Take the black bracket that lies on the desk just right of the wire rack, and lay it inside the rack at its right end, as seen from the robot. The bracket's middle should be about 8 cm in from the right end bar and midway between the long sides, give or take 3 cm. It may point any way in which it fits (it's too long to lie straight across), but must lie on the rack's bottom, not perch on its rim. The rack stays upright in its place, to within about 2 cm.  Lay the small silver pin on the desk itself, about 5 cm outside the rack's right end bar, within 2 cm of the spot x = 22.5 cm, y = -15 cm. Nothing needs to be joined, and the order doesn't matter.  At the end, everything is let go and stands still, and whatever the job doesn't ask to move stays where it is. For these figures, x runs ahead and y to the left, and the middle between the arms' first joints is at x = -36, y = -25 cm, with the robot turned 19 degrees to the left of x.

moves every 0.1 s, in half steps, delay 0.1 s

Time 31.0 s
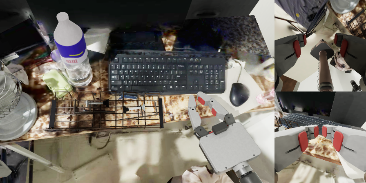C564 R563683332467525591592489537021e644647200 L418650255497600499567502574106e452593235

R510500503504498500494
R508500503
R508500503
R508500503
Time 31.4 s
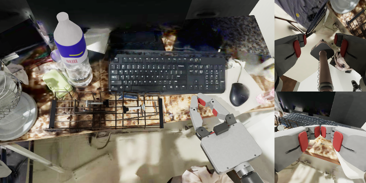C564 R565684333466523591592489537014e646647202 L418650255497600499567502574106e452593235

R506500500
R506498500502500498500
R506498502
R506500502
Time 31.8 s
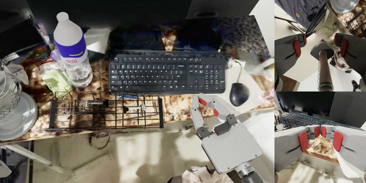C564 R566685333466523591592488537012e647646202 L418650255497600499567502574106e452593235

R506498502502500500500
R506498502
R506498500
R506498500502500498500
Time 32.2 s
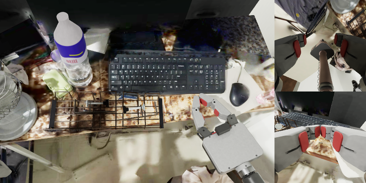C564 R567685333466522591592488537013e647646203 L418650255497600499567502574106e452593235

R506500502
R506500502502500500500
R504498502
R502496500
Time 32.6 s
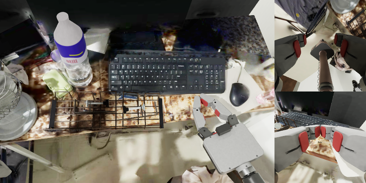C564 R567686333466522592592487537013e648646203 L418650255497600499567502574106e452593235

R502496500
R502496502
R502496502
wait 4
R512504503
R522506506
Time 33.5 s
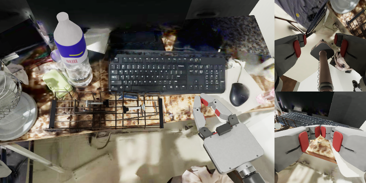C564 R568685333466521592592487537013e649645204 L418650255497600499567502574106e452593235

R526506508
R524506508
R524506508
R526508508
